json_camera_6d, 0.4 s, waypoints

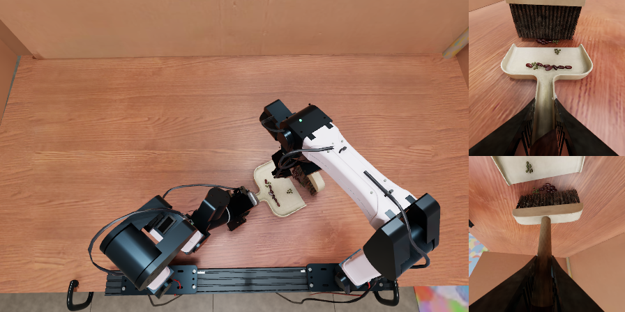R 214 -4 760, 49 10 87, -35 -89 30, 20. L 45 140 886, 71 -17 68, 48 83 -30, 26. Camera 897, 0 -36 -93
{"right": {"position": [0.214, -0.004, 0.760], "rotation": [-0.798, 0.451, 0.399, -0.350, -0.886, 0.304], "gripper": 0.020}, "left": {"position": [0.045, 0.140, 0.886], "rotation": [0.513, -0.538, -0.669, 0.477, 0.827, -0.299], "gripper": 0.026}}

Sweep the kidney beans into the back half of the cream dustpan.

{"right": {"position": [0.211, -0.001, 0.764], "rotation": [-0.799, 0.460, 0.387, -0.349, -0.879, 0.325], "gripper": 0.000}, "left": {"position": [0.044, 0.140, 0.887], "rotation": [0.524, -0.540, -0.659, 0.477, 0.827, -0.299], "gripper": 0.000}}
